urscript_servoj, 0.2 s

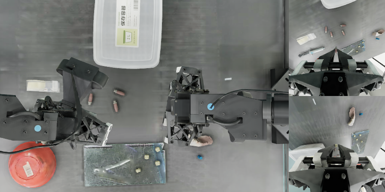R joints -1 3 22 0 64 -170, 2 -114 125, 0 1 -100, -98 18 0, 10. L joints -4 6 26 1 48 -74, -29 86 98, -1 -19 -98, -35 -92 18, 7. Camera 16 12 859, 1 -8 -100, 0 -100 8
servoj([-0.0194, 0.0609, 0.3754, 0.0038, 1.1167, -2.9709]) # right
rq_move(215) # right
servoj([-0.0704, 0.1006, 0.4487, 0.0105, 0.8320, -1.2881]) # left
rq_move(227) # left

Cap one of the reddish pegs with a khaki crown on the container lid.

servoj([-0.0050, 0.1099, 0.2490, 0.0102, 1.1907, -2.9763]) # right
rq_move(255) # right
servoj([-0.0731, -0.0285, 0.6473, 0.0476, 0.3941, -0.9958]) # left
rq_move(255) # left
